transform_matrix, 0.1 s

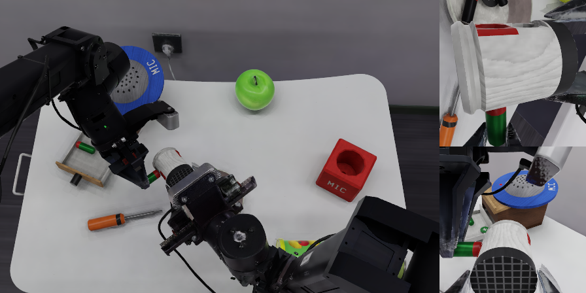R 290 42 147, 79 56 -26, 60 -80 10, 48. L 298 112 137, -44 -41 -80, -67 -44 59, 13. Camera 7 0 865, 43 -2 -90, 0 -100 2
right matrix: 0.151 0.598 0.787 0.290 0.231 -0.795 0.560 0.042 0.961 0.098 -0.258 0.147; gripper: 0.048
left matrix: 0.600 -0.671 -0.436 0.298 -0.796 -0.445 -0.411 0.112 0.082 0.593 -0.801 0.137; gripper: 0.013

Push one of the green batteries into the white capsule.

right matrix: 0.151 0.596 0.789 0.290 0.230 -0.797 0.558 0.042 0.961 0.098 -0.257 0.147; gripper: 0.038
left matrix: 0.607 -0.665 -0.436 0.302 -0.791 -0.452 -0.412 0.106 0.077 0.595 -0.800 0.138; gripper: 0.000
